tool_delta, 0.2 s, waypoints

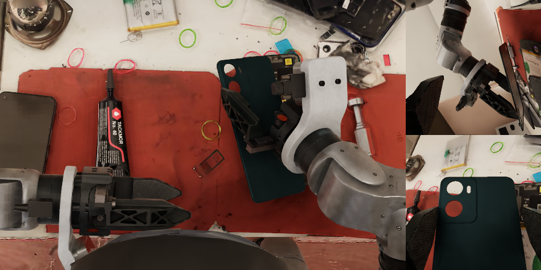R 59 620 170, -47 54 70, 86 45 23, 74. L -29 579 39, 99 15 -2, -14 93 33, 81. Camera 695, 0 98 19, 100 0 0

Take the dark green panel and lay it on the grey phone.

R489510504479501488459 L500500500500500500501
